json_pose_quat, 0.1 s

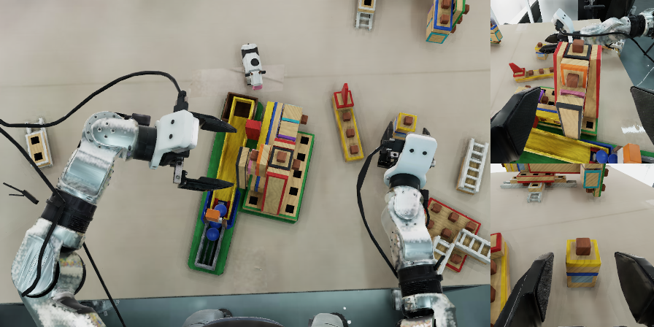R 412 -284 52, 94 -23 -26, -24 -97 -1, 54. L 320 25 203, -7 -94 -32, -100 7 1, 78. Camera 78 5 928, 31 -1 -95, -2 -100 0
{"right": {"position": [0.412, -0.284, 0.052], "rotation": [0.069, 0.787, -0.097, 0.606], "gripper": 0.054}, "left": {"position": [0.320, 0.025, 0.203], "rotation": [0.429, 0.554, -0.594, 0.395], "gripper": 0.078}}

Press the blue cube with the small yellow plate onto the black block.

{"right": {"position": [0.425, -0.288, 0.034], "rotation": [0.066, 0.784, -0.094, 0.610], "gripper": 0.056}, "left": {"rotation": [0.430, 0.554, -0.594, 0.395]}}
